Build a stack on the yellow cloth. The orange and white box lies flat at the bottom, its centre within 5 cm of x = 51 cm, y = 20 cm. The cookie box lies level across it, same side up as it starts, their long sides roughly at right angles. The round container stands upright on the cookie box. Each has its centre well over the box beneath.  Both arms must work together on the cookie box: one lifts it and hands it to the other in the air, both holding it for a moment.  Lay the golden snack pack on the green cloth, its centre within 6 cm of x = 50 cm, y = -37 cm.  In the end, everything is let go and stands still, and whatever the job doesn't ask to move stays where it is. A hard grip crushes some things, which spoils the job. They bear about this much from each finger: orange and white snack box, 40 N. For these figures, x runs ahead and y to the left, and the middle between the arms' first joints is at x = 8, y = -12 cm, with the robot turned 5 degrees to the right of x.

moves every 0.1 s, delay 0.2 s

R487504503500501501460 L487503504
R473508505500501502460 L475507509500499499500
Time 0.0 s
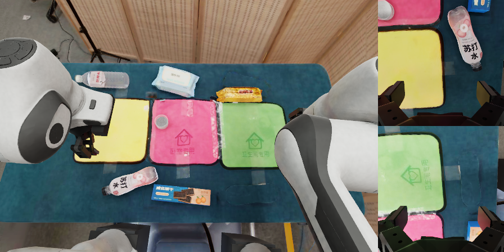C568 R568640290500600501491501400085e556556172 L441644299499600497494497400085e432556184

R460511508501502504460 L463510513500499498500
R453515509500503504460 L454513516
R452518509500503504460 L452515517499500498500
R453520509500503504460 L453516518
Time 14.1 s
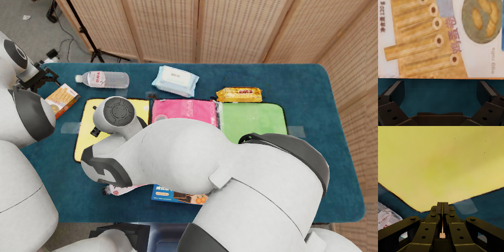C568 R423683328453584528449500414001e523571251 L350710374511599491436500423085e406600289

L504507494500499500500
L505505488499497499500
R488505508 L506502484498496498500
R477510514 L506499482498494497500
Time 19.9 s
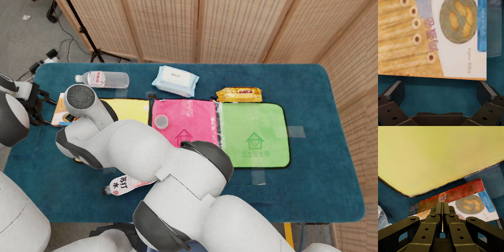C568 R391699348454583531445500417001e501608260 L358711349531595500500501400085e407582278

R493527505501502503499 L496504510499503500500
R492517507502501503499 L495503509
R491509507502501503499 L496503507
R490504507502500503499 L496502505
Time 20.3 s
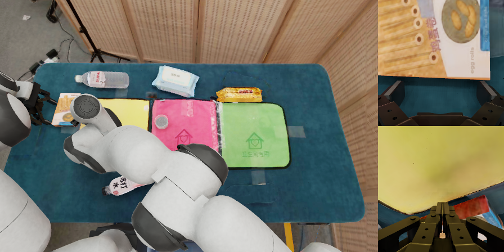C568 R392707348454583533442500418001e499612260 L358711350531595500499501400085e407583279

R490503507502500503499 L497501504
R490503506 L497500503
R491504506 L497500503
R486504505 L500500502
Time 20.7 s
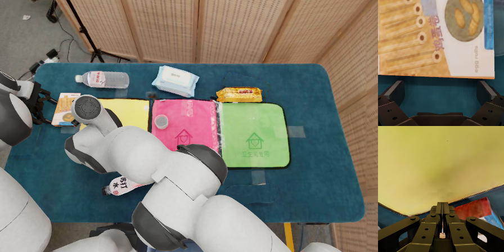C568 R392708348454582533442501418001e499614260 L358712351531595500499501400085e407583280

R481501505 L503501501
R479497505 L509500500
R500500500500500500499 L500500500500500500500
R500500500 L500500500
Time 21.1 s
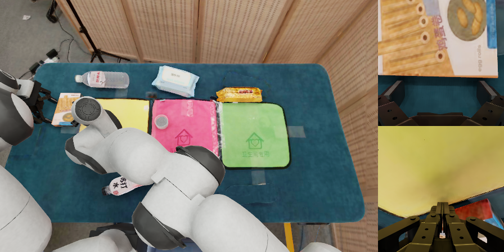C568 R390710348453582534442501418001e498617260 L358712351531595499497500400085e406584280

R504500500
R504500500
R504500500
R504498500
R504496500499501500499 L499499499
R504496501 L501499499
R504495501 L502498500
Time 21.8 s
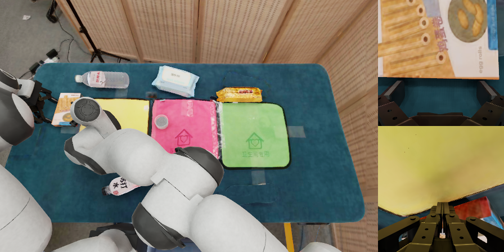C568 R389710348452581534442501418001e498618260 L358712352531595499497500400085e406584280

R502495501 L505498500
R501495501 L507498500
R499494501 L509498500
R497494500 L510498499
R496494500 L511498498
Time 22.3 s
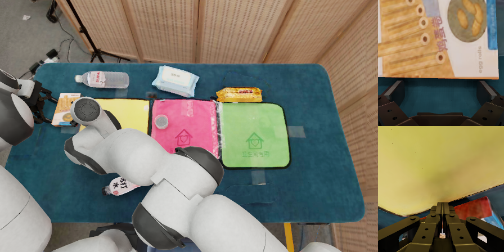C568 R389710349452581534442501418001e498618260 L359712352531595499497500400085e406584280

R494493500 L511498498
R493494501 L512497497
R493494501 L513497497
R492494502 L515497496
